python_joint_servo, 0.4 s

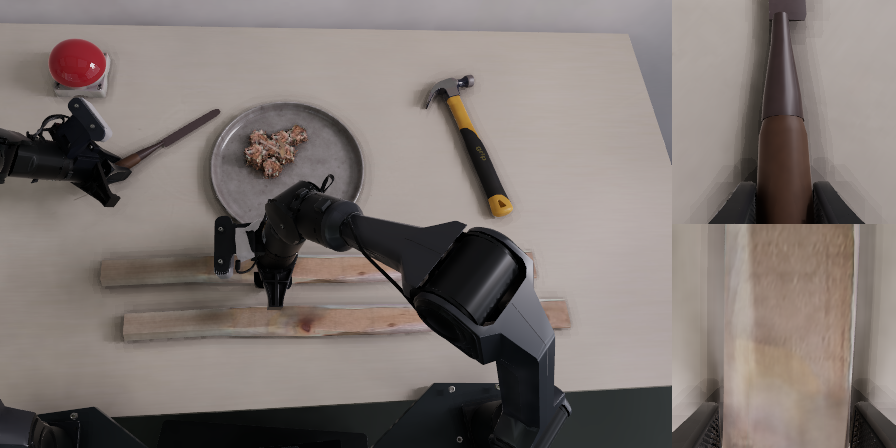R joints 41 121 -75 12 42 -51, 260 18 14, -1 19 -98, 100 -1 -1, 50. L joints 9 127 -70 -59 39 110, 440 258 13, 32 -48 -82, -81 -59 3, 21. Camera -8 1 854, 37 -11 -92, -6 -99 9
right.servo_j([0.709, 2.117, -1.303, 0.217, 0.733, -0.890])
right.gripper.move(0.050)
left.servo_j([0.152, 2.216, -1.217, -1.023, 0.685, 1.918])
left.gripper.move(0.021)

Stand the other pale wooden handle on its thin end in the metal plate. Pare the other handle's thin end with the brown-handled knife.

right.servo_j([0.706, 2.081, -1.319, 0.209, 0.776, -0.881])
right.gripper.move(0.008)
left.servo_j([0.154, 2.181, -1.219, -0.985, 0.704, 1.870])
left.gripper.move(0.000)
